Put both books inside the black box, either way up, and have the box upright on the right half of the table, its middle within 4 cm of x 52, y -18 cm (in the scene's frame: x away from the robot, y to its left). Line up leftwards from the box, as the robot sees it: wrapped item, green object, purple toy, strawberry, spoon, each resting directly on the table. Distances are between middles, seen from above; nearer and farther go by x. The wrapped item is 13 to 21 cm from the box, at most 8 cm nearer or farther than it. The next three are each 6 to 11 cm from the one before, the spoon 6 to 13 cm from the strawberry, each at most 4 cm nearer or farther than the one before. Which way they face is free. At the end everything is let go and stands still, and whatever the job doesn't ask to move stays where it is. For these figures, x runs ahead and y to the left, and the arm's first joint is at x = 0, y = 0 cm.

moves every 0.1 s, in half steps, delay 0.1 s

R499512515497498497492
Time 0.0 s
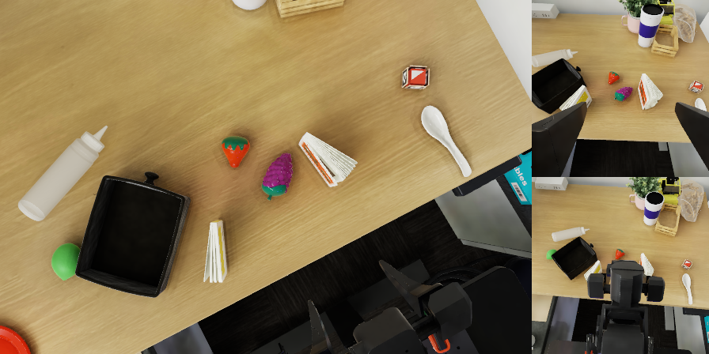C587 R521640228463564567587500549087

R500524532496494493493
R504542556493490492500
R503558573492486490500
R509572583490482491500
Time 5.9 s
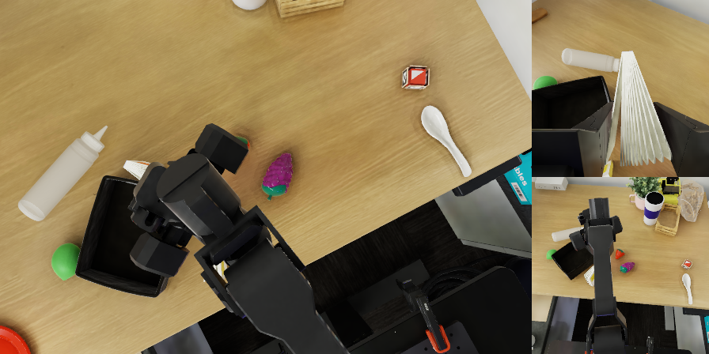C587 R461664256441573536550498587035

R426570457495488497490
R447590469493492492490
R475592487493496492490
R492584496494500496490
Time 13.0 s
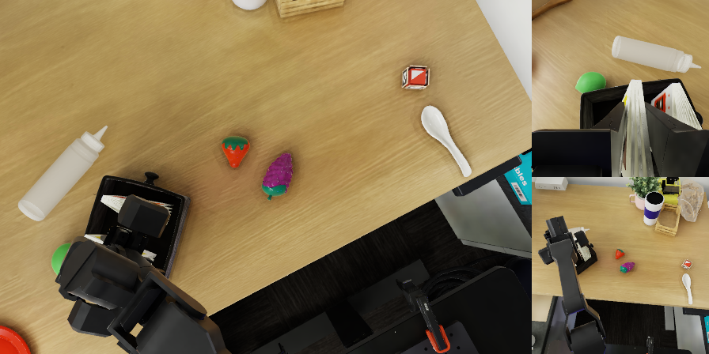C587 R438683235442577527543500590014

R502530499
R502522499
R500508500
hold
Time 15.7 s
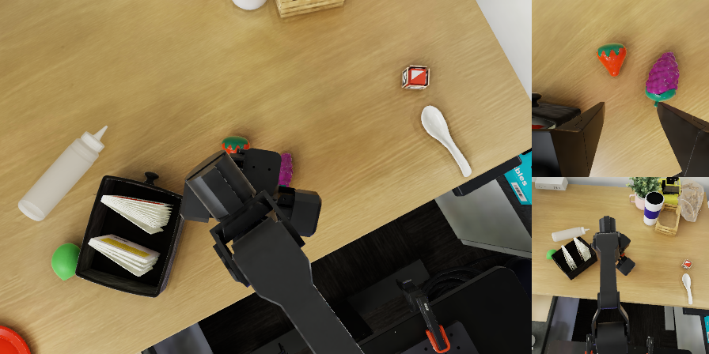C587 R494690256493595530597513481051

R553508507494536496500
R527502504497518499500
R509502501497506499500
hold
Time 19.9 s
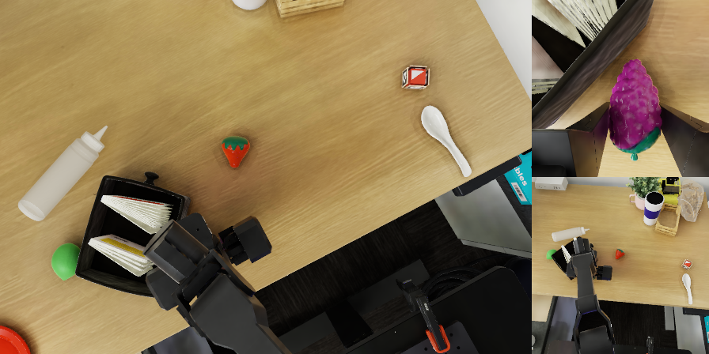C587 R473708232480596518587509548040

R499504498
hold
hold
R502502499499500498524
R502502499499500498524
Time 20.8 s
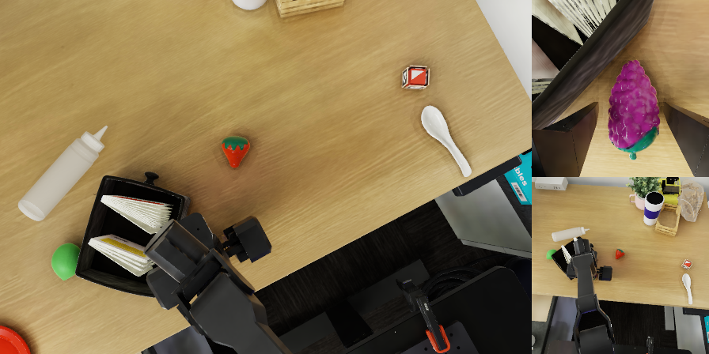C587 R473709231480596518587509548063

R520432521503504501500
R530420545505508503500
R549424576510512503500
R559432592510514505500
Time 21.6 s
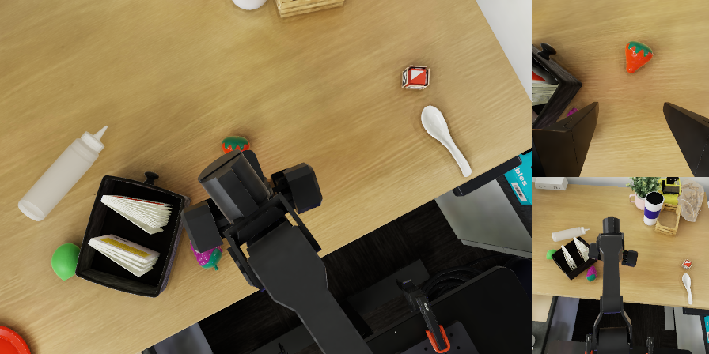C587 R492688257480593531593508535063

R594518591511516501500
R598522585513516500500
R603524579513516500500
R607524574512518498500
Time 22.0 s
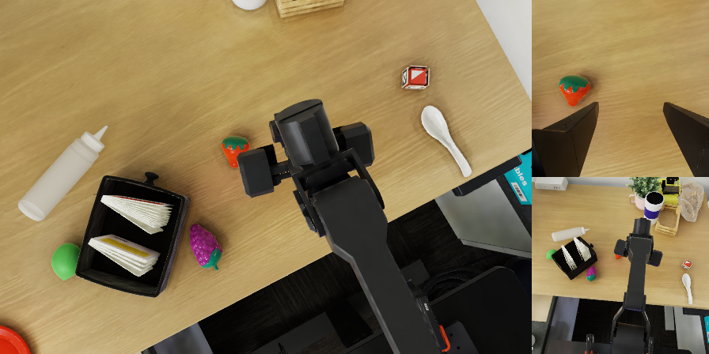C587 R512691275484590541597507525063

R611522566512516498500
R616520562512516498500
R618516555511516496500
R623512551511518496500
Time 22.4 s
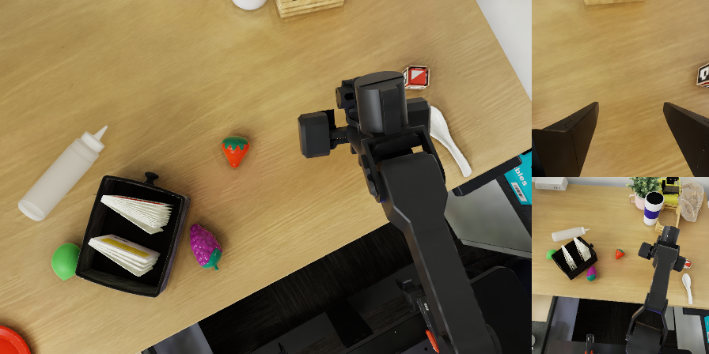C587 R535695289490586549599504513063

R615510541509516497500
R606504534509514497500
R582500523507510496500
R561498517505508496500
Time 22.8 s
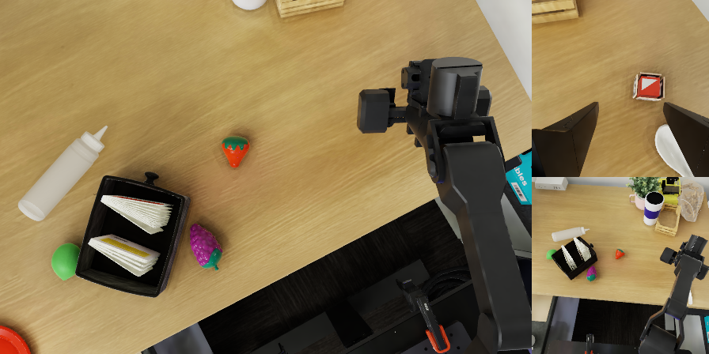C587 R557697296498583556600501503063

R529498509
R510500503
hold
hold
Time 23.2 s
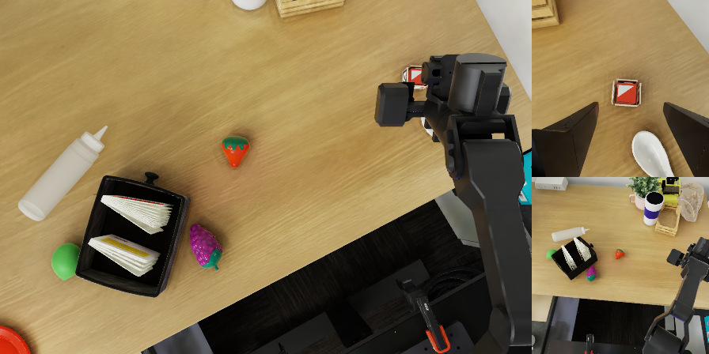C587 R562697298500582557600500501063

hold
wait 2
R501512508500502500500
R499526517500506500500
R498540526501506502500
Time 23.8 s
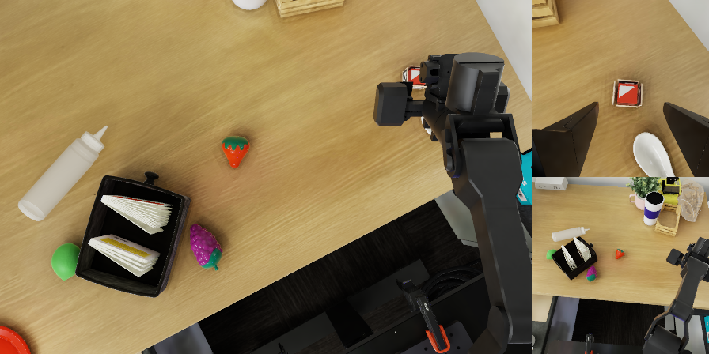C587 R562698299500582557600500500063

R499546528501506502500
R501540523
R500530519
R499520515
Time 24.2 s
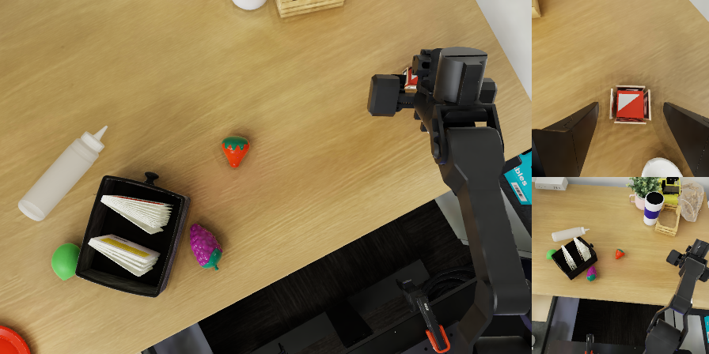C587 R562707303502582557600500497063

R502516512
R502508506
hold
hold
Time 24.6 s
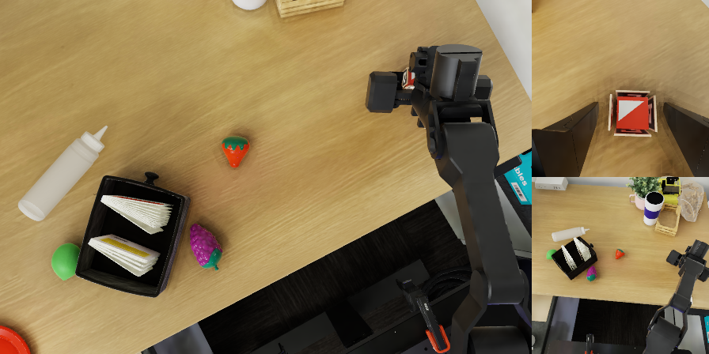C587 R562710305502582557600500497063

hold
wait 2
R500500500500500500460
R500500500500500500460
R497500499500500500460
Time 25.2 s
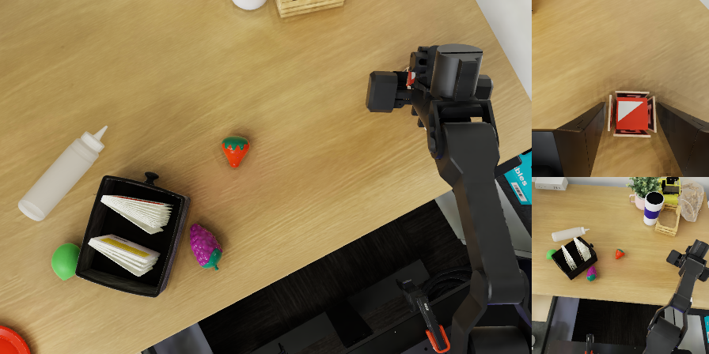C587 R562710305502582557600500497042

R500500500500500500466
R499498498500500500466
R500498500500500500466
R498484488
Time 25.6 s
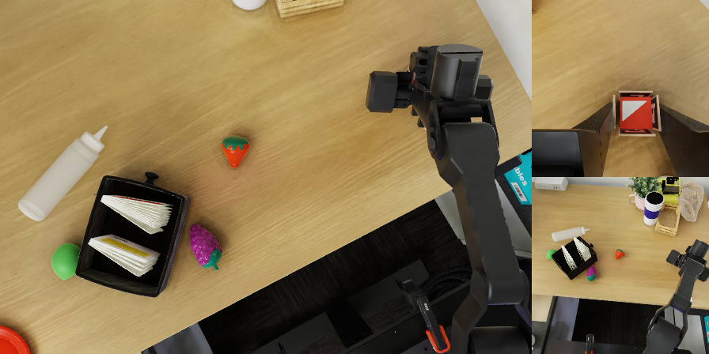C587 R562710305502582557600500496034

R495464479500498500490
R464460462499486498490
R433462451499474498490
R405478437497462499490
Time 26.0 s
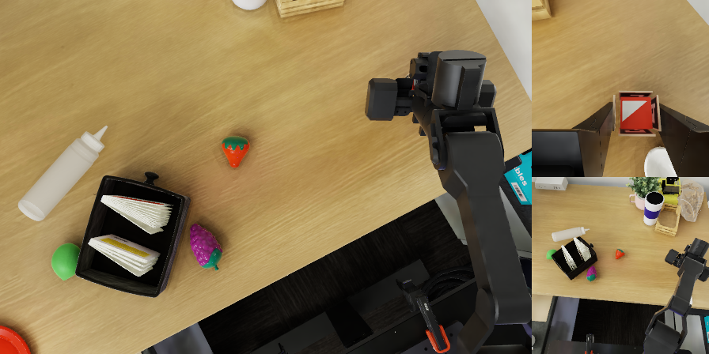C587 R558703300499582557600500501034

R392488431498458501490
R390496423497454499490
R390500419499454498490
R398504412500452500490
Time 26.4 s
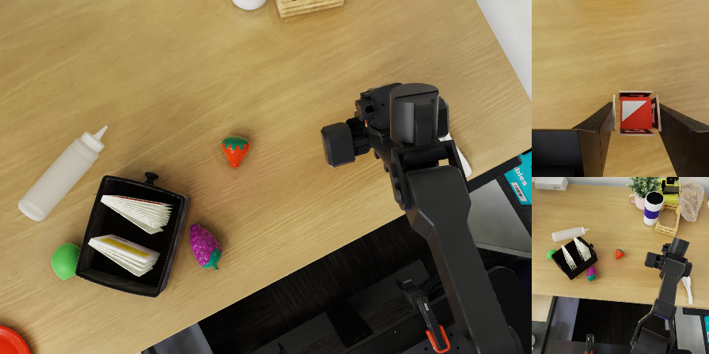C587 R537700286483583553595500531034

R403506406500454500490
R409512400500454500490
R415514398500454500490
R431522409501460502490
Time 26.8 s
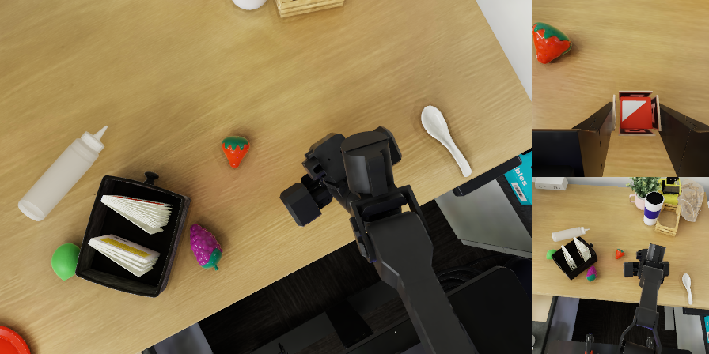C587 R518701267467583545580500560034

R447524423503466501490
R469530451502478499490
R485534474500488500490
R494528489
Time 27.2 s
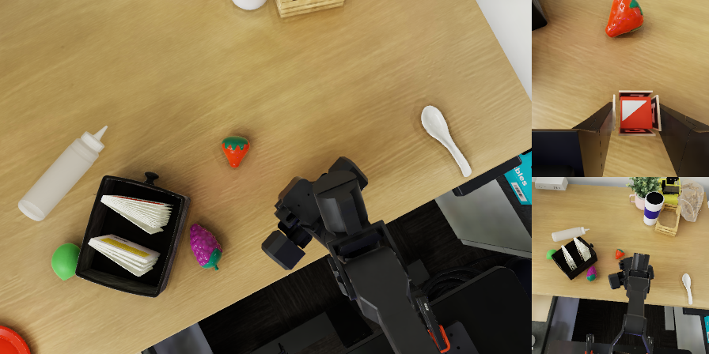C587 R508706254458582538566500575034

R499524496
R497512499
hold
hold
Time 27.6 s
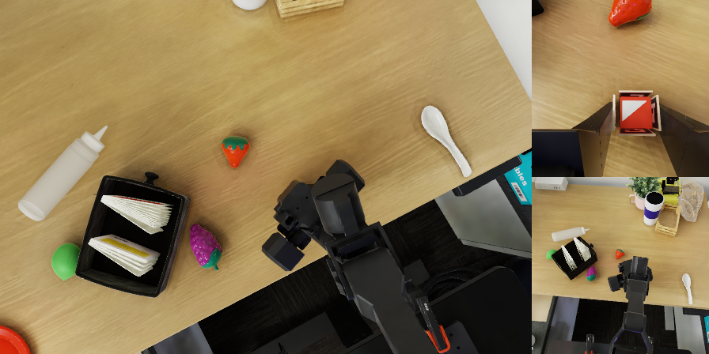C587 R508710253457582538566500575034

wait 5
R502500499500500500524
R502500499500500500524
R502500499500500500523
hold
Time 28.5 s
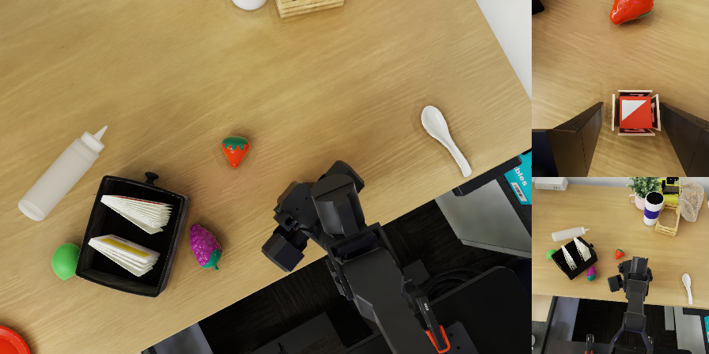C587 R508710252457582537566500575057

R508482493
R518466485
R538446481499502498500
R551436481501502497500
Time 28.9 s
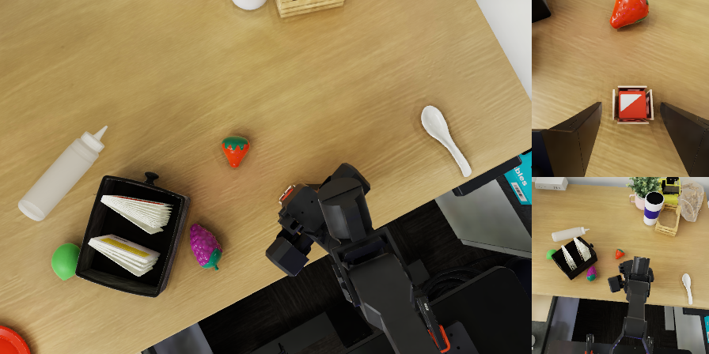C587 R511705251457582538566500575057

R575446509501508491500
R592462534500512487500
R606476553499516484500
R612486557499516484500
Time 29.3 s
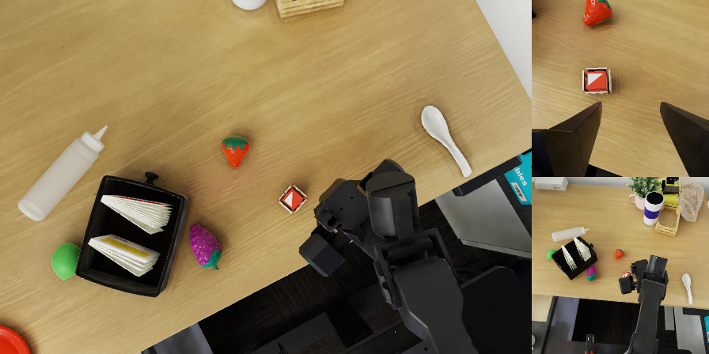C587 R526695254465585540571496571057

R619494553498518482500
R624498547496518482500
R624502536494516483500
R626506529494516483500
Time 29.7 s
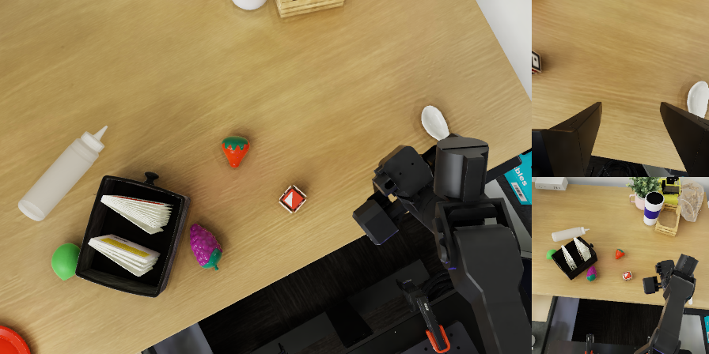C587 R550694264480589541578489562057

R619508521495514485500
R608510514494512487500
R580510507494508489500
R560508503496506493500
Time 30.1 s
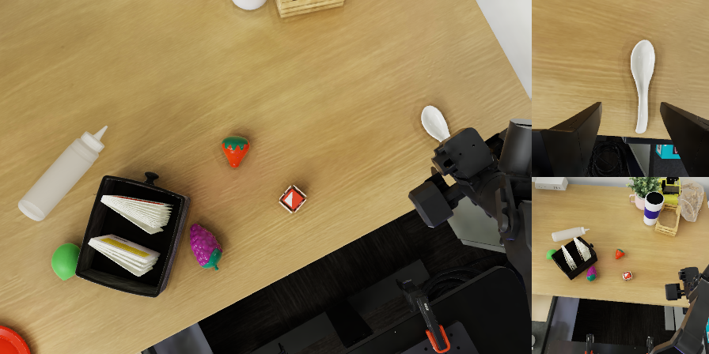C587 R573696268492592539582484555057

R530502502
R511500501
hold
hold
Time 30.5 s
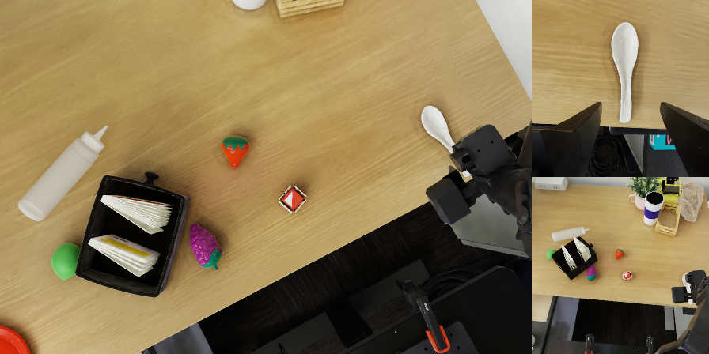C587 R579697268495593537583483554057

hold
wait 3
R497514505500500500476
R498528511500500500476
R497542516500500500488
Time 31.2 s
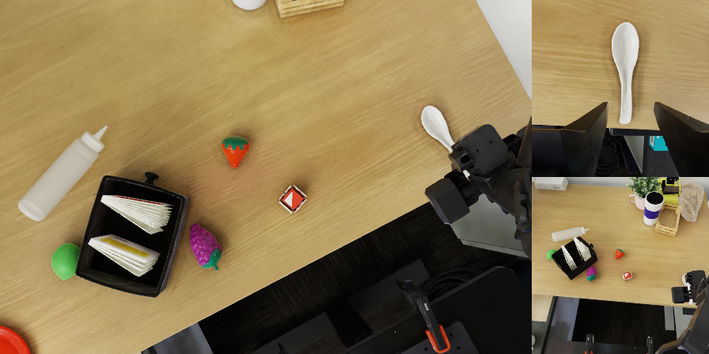C587 R578699269495593537582483554034

R498548518500500500509
R498542513
R498532511
R498524507
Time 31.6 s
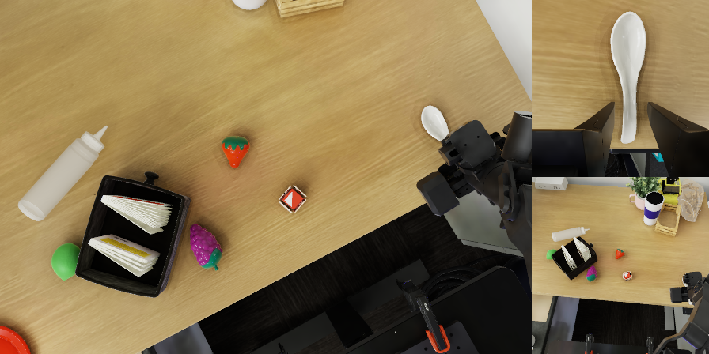C587 R578707272495593537582483554032

R500518506
R499508503
hold
hold
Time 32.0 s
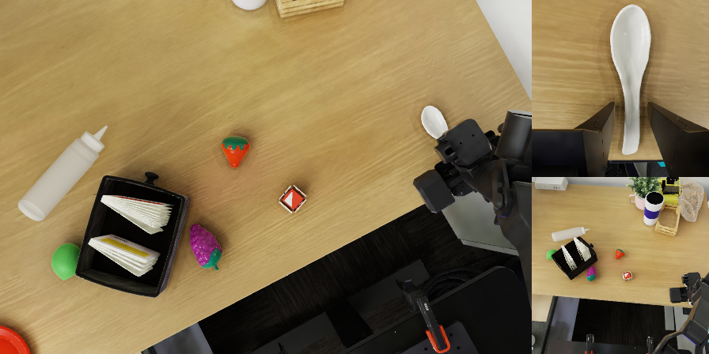C587 R578710272495593537582483554032

hold
hold
R501500502500500500468
R501500502500498500468
R500500500500500500482
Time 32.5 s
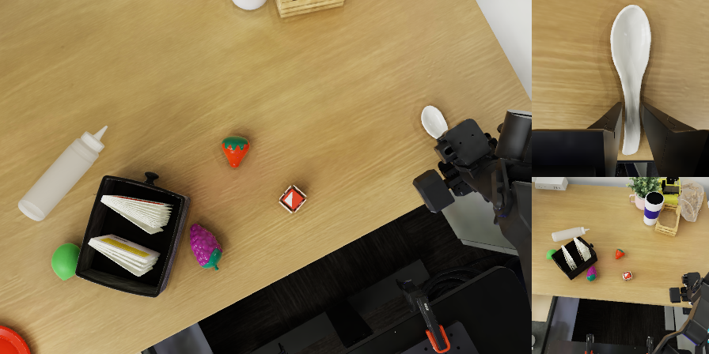C587 R578710273495593537582483554015

R500500500500500500489
R500500500500500500489
R500500500500500500489
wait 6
R498480501
R498458501
R482450504500498500490
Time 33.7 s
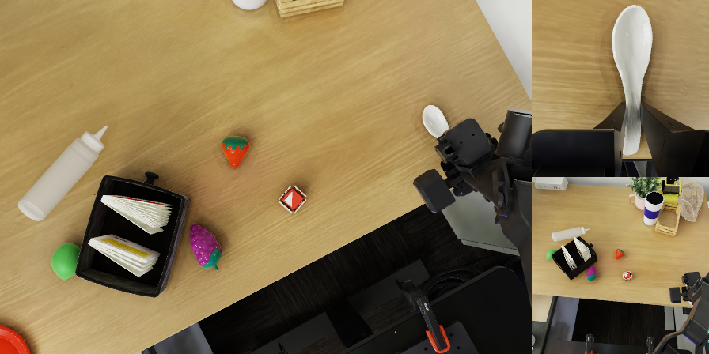C587 R578708272495593537582483554011

R464456506
R430464511502494499490
R404466516504492499490
R382466513504490501490
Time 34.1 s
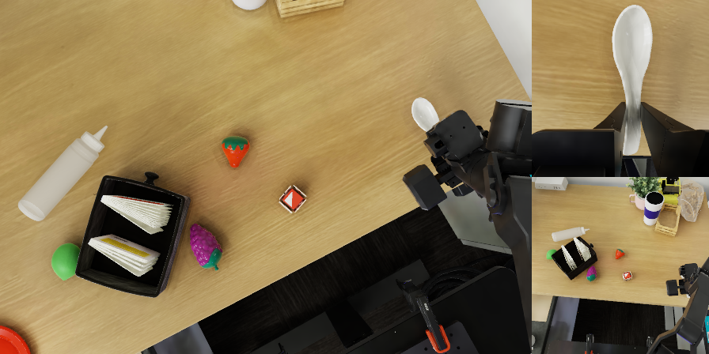C587 R568700274494593537581483557011

R379464509504490501490
R376462502505490503490
R376462495505490503490
R377464487505492503490
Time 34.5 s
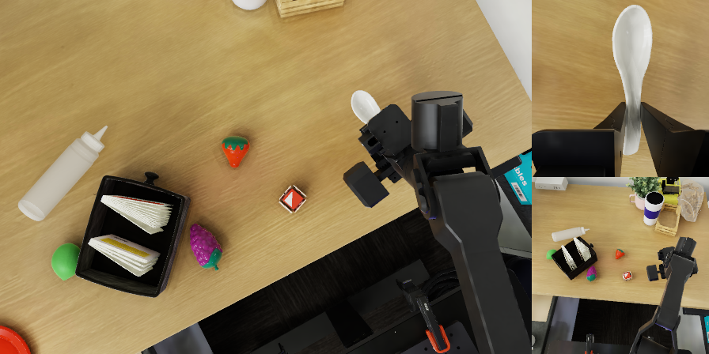C587 R543693276490591540576481562011

R376462483505492503490
R377462474505490503490
R380462469506490504490
R383466461506492504490
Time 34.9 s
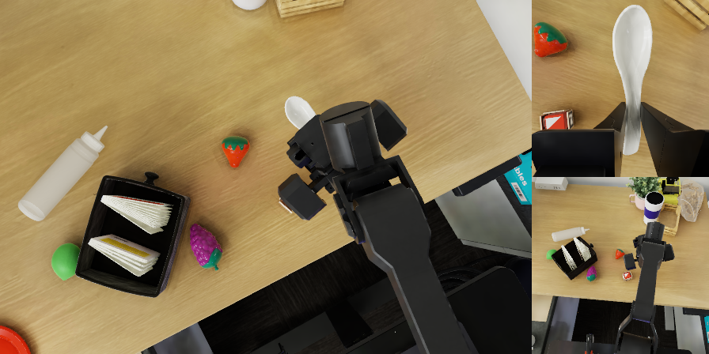C587 R518686272486590542572480566011

R383464455506492504490
R385464448504490505490
R388464443504490507490
R392470435504490505490
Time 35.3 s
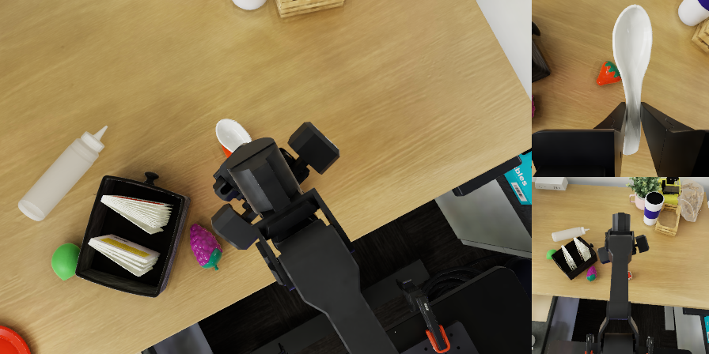C587 R495679263481588544568480570011

R394472430502492506490
R398472425502490506490
R402474421503490508490
R405480414502490506490
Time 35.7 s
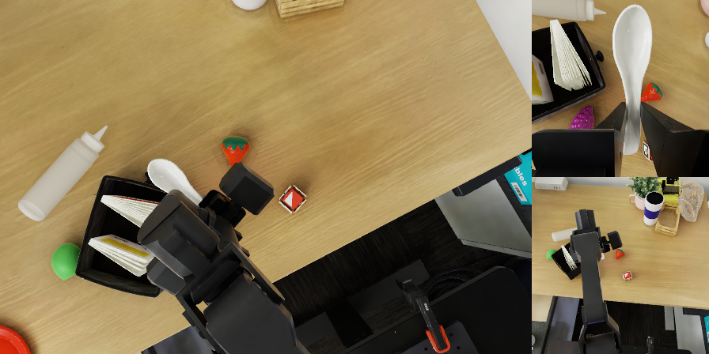C587 R473673248474586544564481574011

R409482411500490506490
R413490405497492505490
R418496401497490503490
R424514399496490501490
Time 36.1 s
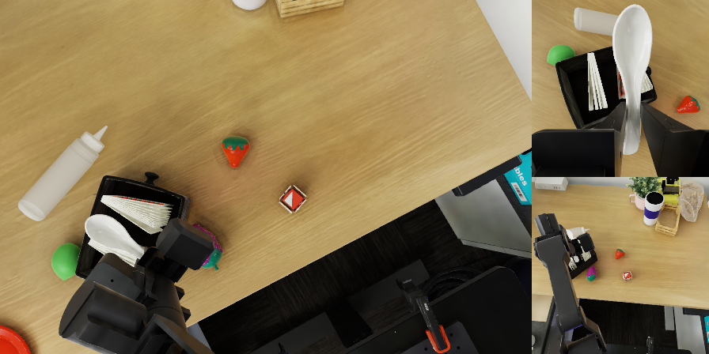C587 R455670230468585542560483578011

R427528396496490499490
R441560408493492492490
R452584421492494488490
R474608448492496482490
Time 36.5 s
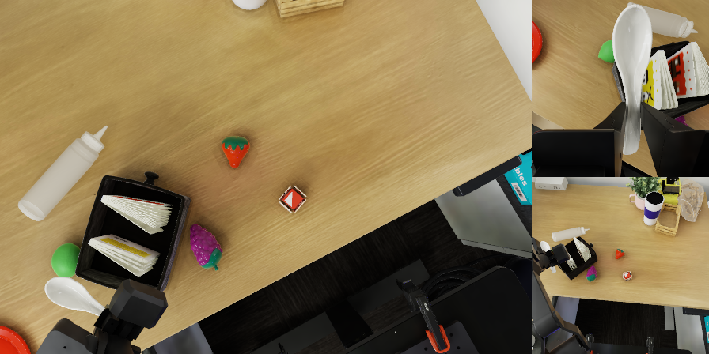C587 R442678210468587537554485583011

R489622468491498480490
R496610487492500484490
R497594499494500489490
R495564504
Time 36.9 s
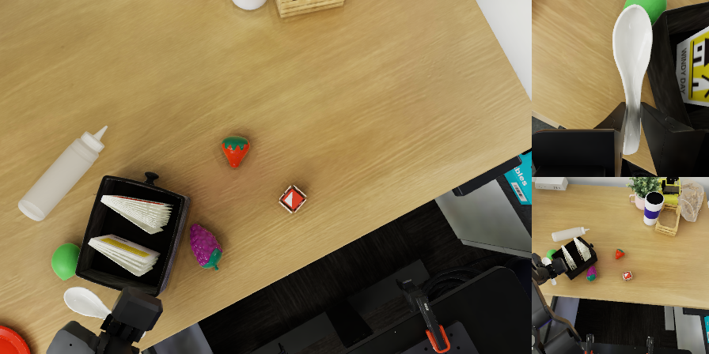C587 R440700204478592532551483584011

R494546506
R494530506
R495522504
R499512503
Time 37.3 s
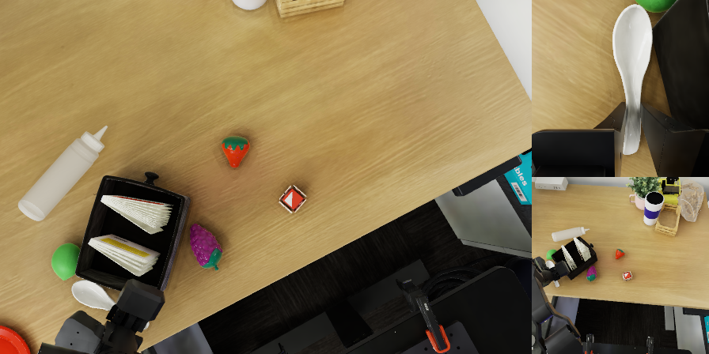C587 R439709205479593531551483584011

R498504501
hold
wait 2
R500498500500500500522
R500500500500500500522
